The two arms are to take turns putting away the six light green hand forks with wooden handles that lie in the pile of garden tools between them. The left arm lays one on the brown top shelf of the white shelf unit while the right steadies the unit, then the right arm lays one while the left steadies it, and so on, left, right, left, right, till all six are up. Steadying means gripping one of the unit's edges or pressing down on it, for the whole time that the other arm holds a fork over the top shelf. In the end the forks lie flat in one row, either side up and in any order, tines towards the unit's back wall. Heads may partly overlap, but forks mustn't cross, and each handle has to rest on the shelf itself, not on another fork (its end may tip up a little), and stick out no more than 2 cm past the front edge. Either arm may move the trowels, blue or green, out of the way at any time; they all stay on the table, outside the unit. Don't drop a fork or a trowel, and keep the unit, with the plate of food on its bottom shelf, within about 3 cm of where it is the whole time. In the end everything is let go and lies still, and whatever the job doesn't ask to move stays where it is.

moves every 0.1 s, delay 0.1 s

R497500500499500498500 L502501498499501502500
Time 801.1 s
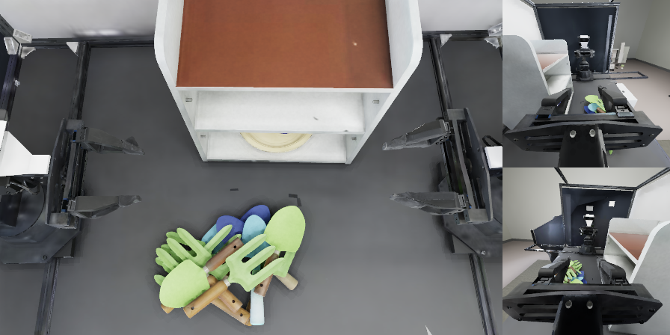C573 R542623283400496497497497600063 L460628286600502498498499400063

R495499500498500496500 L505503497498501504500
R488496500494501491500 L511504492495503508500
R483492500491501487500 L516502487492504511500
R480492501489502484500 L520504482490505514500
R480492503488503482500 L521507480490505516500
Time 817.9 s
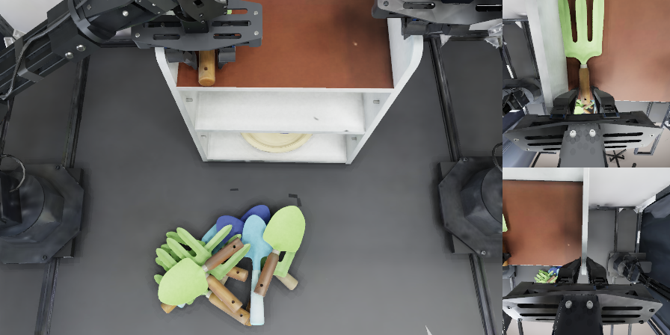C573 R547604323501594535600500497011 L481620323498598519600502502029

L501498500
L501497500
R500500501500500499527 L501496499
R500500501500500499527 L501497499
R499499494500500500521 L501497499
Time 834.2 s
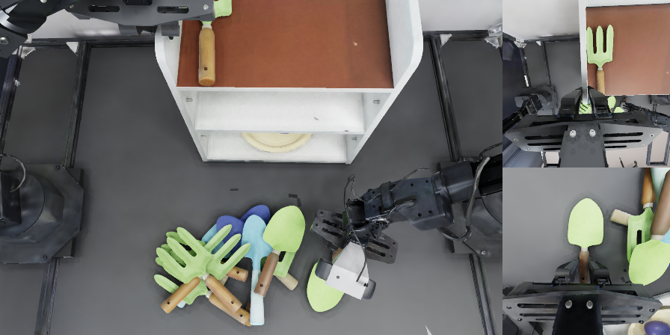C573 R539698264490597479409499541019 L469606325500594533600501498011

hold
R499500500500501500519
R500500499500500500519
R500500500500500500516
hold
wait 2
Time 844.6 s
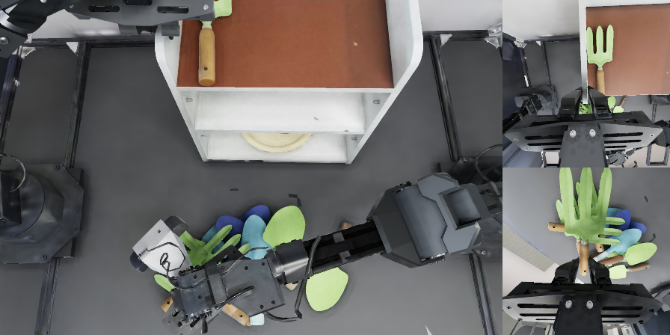C573 R482678246503600501569497572020 L469606325500594533600501498011

R523458514500513502490
R529446519500516502490
R533444522500517502490
R536444523501518501490
R537445522501518501490
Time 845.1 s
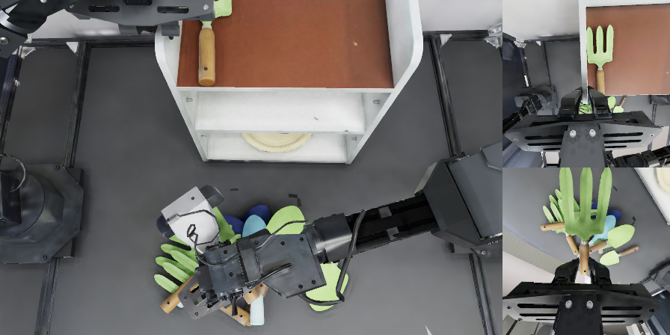C573 R492660252502600501582498557020 L469606325500594533600501498011

R538446522501519500490
R538448522501519500490
R538448522501518500490
R538449522501518500490
R538450522501518500490
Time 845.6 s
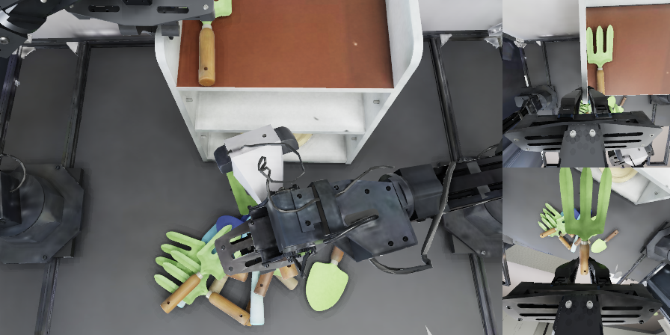C573 R509634262500600501596499528020 L469606325500594533600501498011

R538450522501518499490
R537452524501518499490
R536452526501518499490
R529462531502515499490
R522472533501511499490
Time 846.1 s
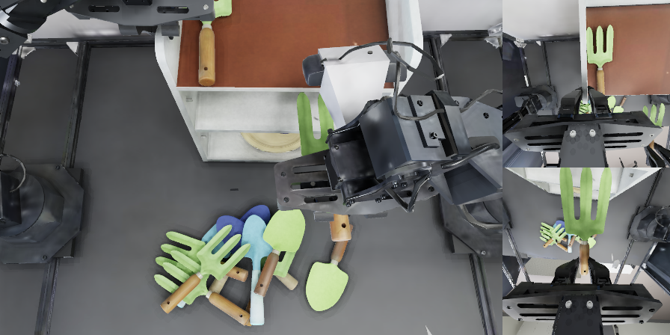C573 R523615272501600502600499505020 L469606325500594533600501498011

R517481534501509498490
R511489523501506498490
R507495525501503498490
R505499531
R505500541502502498490
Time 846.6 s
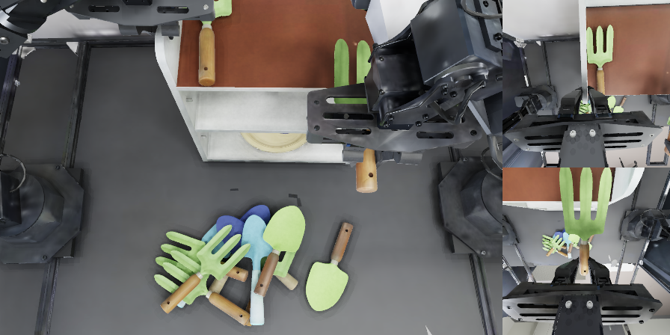C573 R530607285502600503600498495020 L469606325500594533600501498011

R504501530502502498490
R503504528501501497490
R503505531501499497490
R503507541501501496490
R502507530501501497490
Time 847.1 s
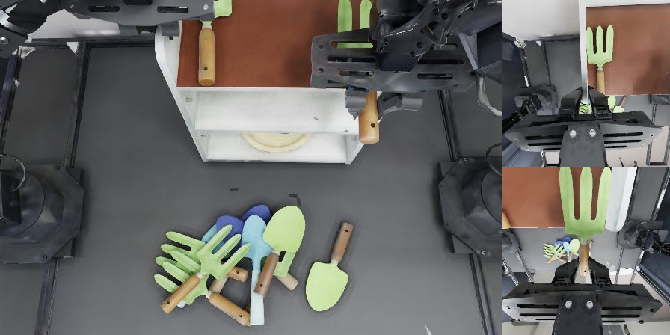C573 R532607299503600506600497494020 L469606325500594533600501498011

R501507529500501497490
R500508532500499496490
R500509539501500496490
R499509530501501496490
R498514522500501496490
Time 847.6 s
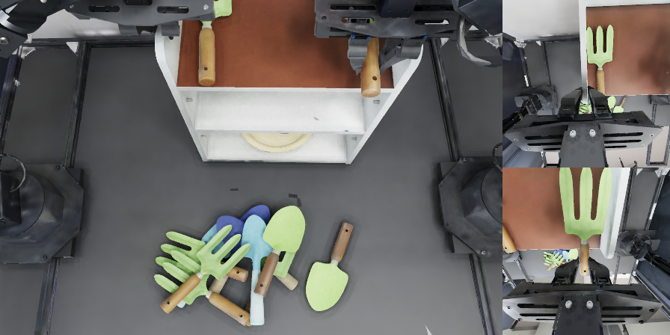C573 R534607315505600507600495493020 L469606325500594533600501498011

R498519516499500495490
R498521516498500495490
R499521515498500494490
R499519512498501495490
R498518508499500495490
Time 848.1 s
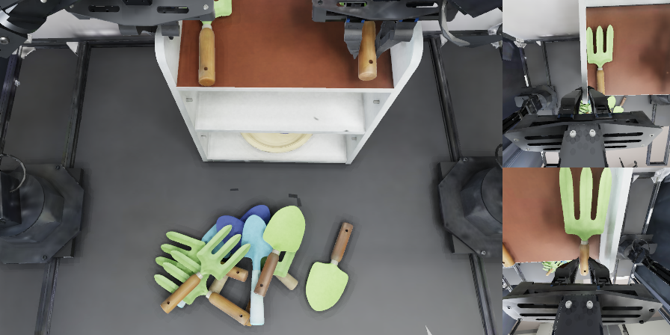C573 R534611321508599506599492493020 L469606325500594533600501498011

R498518506499500495490
R498518504498500495490
R499518503498500495490
R499518503498500495490
R498515502498500496490
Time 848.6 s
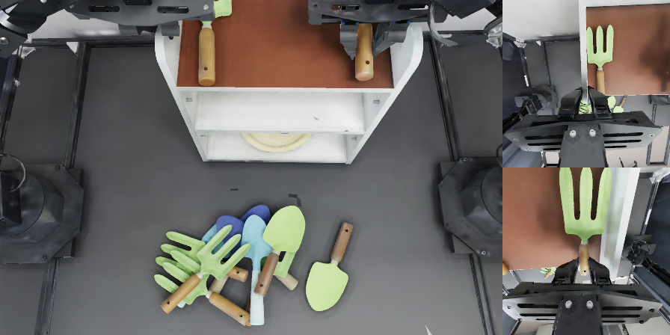C573 R535615322511599506599489492020 L469606325500594533600501498011

R498511501499500497490
R498510501499500497490
R498510501499499497490
R498509501499500497490
R498508501499500497490
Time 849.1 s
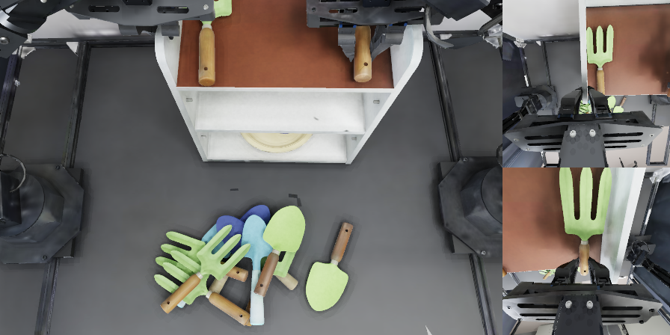C573 R535616323512599505599489493020 L469606325500594533600501498011

R499507500
R499505500
R499502500
hold
hold
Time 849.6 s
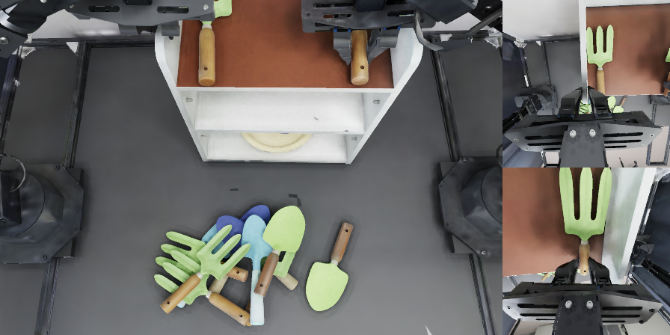C573 R534618323514599504599486493020 L469606325500594533600501498011

hold
hold
R500499500500500500514
R500499500500500500510
R500500500500500500508
hold
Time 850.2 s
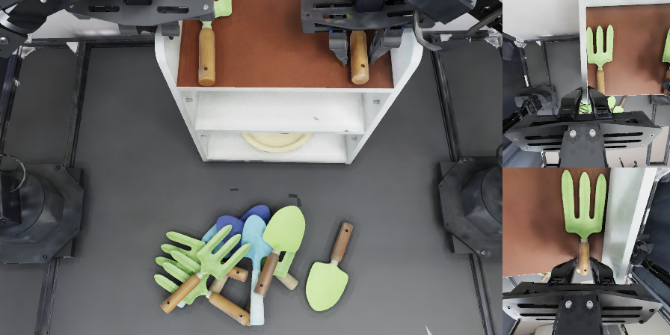C573 R534618323514599504599486493029 L469606325500594533600501498011

hold
hold
R500498500
R500496500
R500494499 L500500500500500500527
R500492499 L500500500500500500527
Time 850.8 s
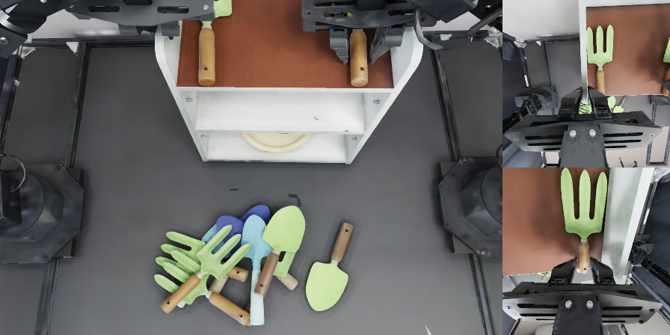C573 R534617323514599504599486492029 L469606325500595533600501498016

R499488497500499501500 L500499494500500500521
R499485497501500502500 L499498489
R499483497502499504500 L499496476
R498482496503499505500 L498494466
R498486496503498504500 L497493469
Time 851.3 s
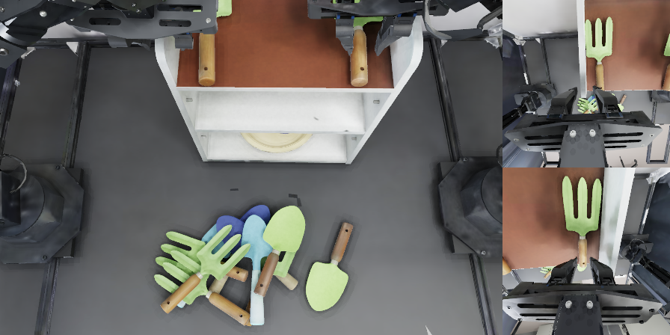C573 R534611322510599506599490492029 L470606318499595532600502497037

R499487495504498504500 L495496468501501499500
R499487496505498504500 L493498466502502498500
R499484496506497505500 L493501463501503498500
R500483496506497505500 L495508463501505498500
R501484497507498505500 L494516466501506499500
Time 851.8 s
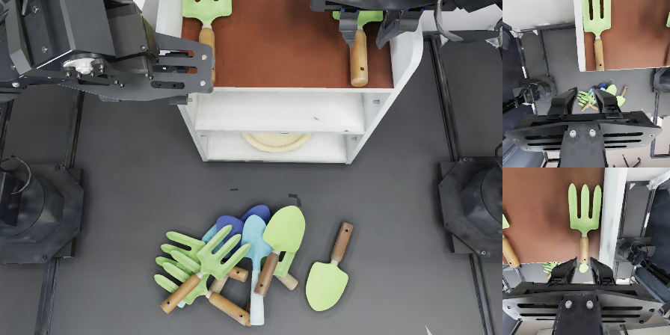C573 R534606322506599513600494493029 L469607301501594533600501493037

R501484497507498505500 L494520468502507498500
R501484497507497504500 L494525471502508498500
R501484497507497504500 L494528474501509498500
R501485497507498503500 L495530476501510498500
R503485497507498503500 L495531477501510498500
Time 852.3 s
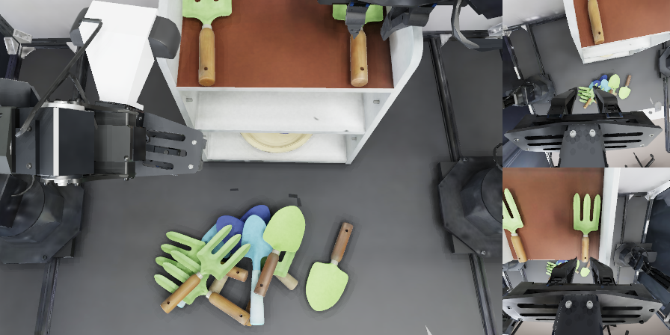C573 R534601322502597523600499495029 L468619288508594534598499480037

R505484498507498503500 L495531476501510498500
R506484498507498503500 L495531476501509498500
R511487500506499501507 L495532476501509498500
R516489500504499500507 L495531476501509497500
R519491501503500499500 L496531477501510497500
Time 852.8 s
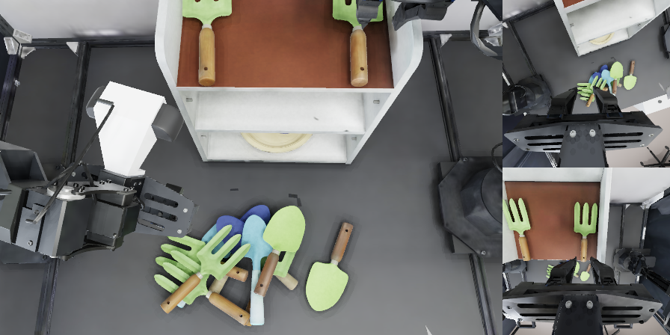C573 R537596322500595531600501496035 L466633277515593533594497465037

R521496502503500498507 L496532477501510498500
R521499502502500498507 L496531477501510498500
R521500503 L496532477501509498500
R517505503 L496531477501510497500
R514510504502500500500 L496531477501510497500
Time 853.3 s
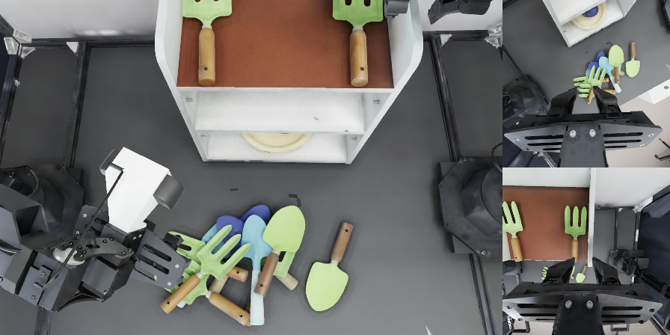C573 R545595322502594533600499496042 L464648265523592531587495451037

R511513503 L496531477501510497500
R507514501 L497532477501509498500
R503514501 L497535477502510499500
R501514501 L498533478502509499500
R501511501 L498523485502507499500
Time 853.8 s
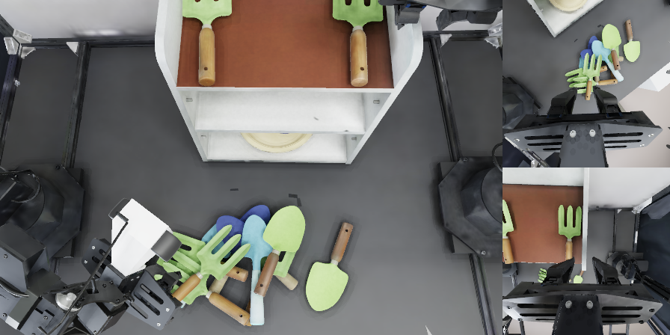C573 R548600323502594535600499497042 L463660255530591527579492440037

R501508501 L499519489501505499500
R501506501 L499518490501505499500
R500506501 L499518490501505499500
R501506501 L498516491501504499500
R501506501 L499513494501503500500
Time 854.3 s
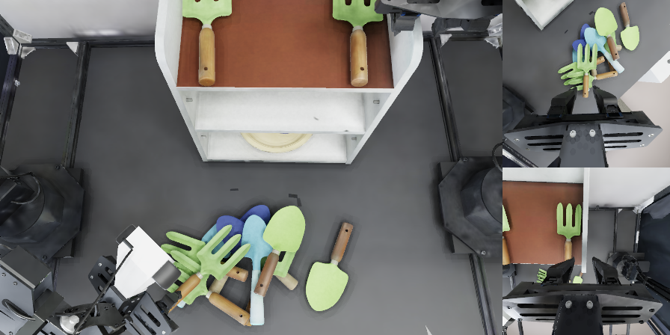C573 R548602323502594535600499497042 L462668249534591524573490433037

R501504500 L499511496502503500500
R501503500 L500508499
R500503500 L499507498
R500504501 L499508498501501500500
R500504501 L499509498501502500500
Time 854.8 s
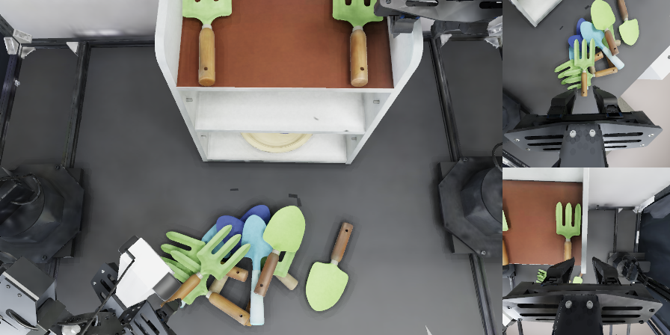C573 R548603323502594535600499497042 L462671247535591523571490431037

R500504500 L500508498
R501503500 L500506499
L499504500
L500502502
L500503502
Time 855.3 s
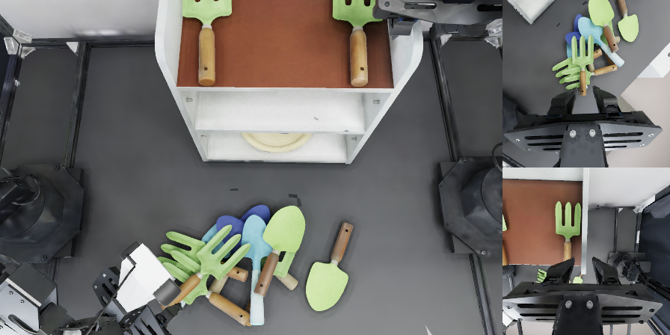C573 R548604323502594535600499497042 L462673245536591523570490430037

L500503502
L499502503
L500501503
hold
hold
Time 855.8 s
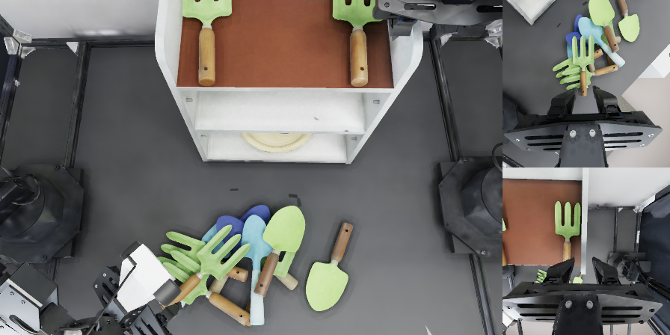C573 R548604323502594535600499497042 L462673246536590523570490429037

hold
L501507501501501499500
L502513501
R499501500500500500496 L503525502501502499500
L505534503502503498500
L505528502502502498500
R500501500500500499495 L505525503
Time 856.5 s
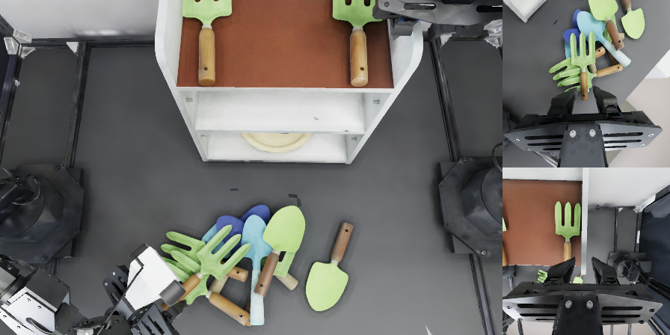C573 R548604323502594535600500496039 L463682247538589524568490428037

R500501500500500499495 L506525503
R500502500500500499493 L505523504
R500502499500500500495 L505519504
R499502500500500500491 L503511503
R500500500500500500493 L502505503
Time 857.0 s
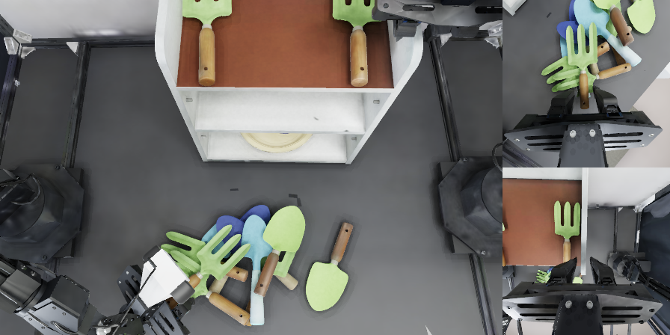C573 R548605323502594535600499496027 L465692247539589525567491427037

L501501502
L501500502
L500500502
L500500502
R500500500500500500493 L500500501500500500492
R500499500500500500493 L500500502500500500492
L500500500500500500495
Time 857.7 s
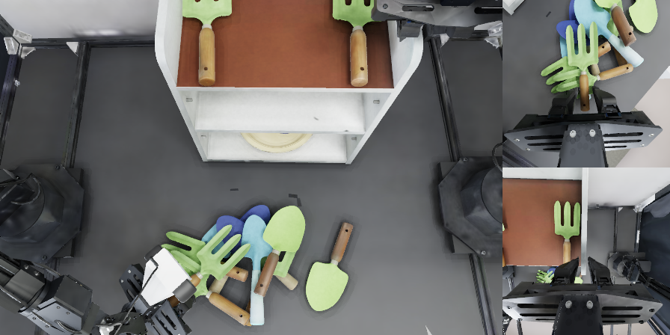C573 R548605323502594535600499496018 L465692248539589525568491427030

hold
hold
hold
R499500500500500500482 L500499500500500500470
R499500500500500500482 L500499500500500500470
R500500500500500500489 L500499500500500500480
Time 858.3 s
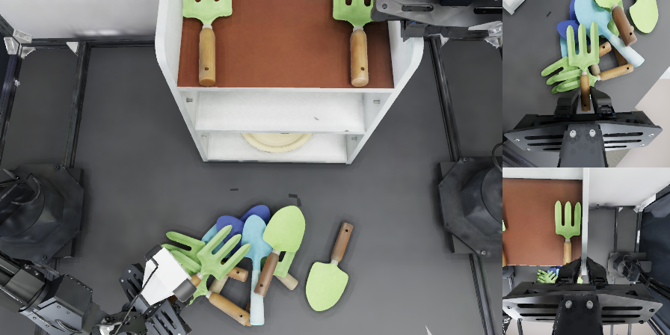C573 R548605323502594535600499496011 L465693248539589525568491427020

R500500500500500500489 L500499500500500500480
R500500500500500500489 L500500500500500500480
L500493500
L500487500
L501480499
L503476498
L504476497
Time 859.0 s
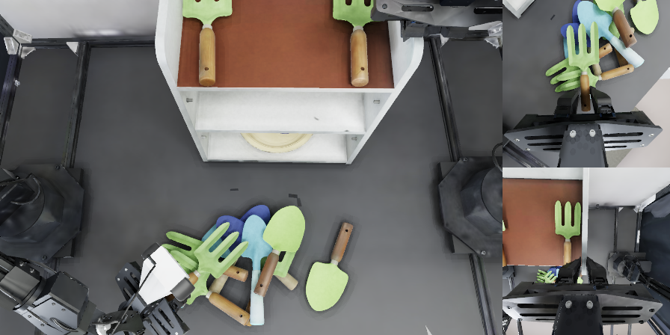C573 R548605323502594535600499496011 L464688249538589526568493427020

L504479497
L503482497
L503486497
L504486497
L504487497
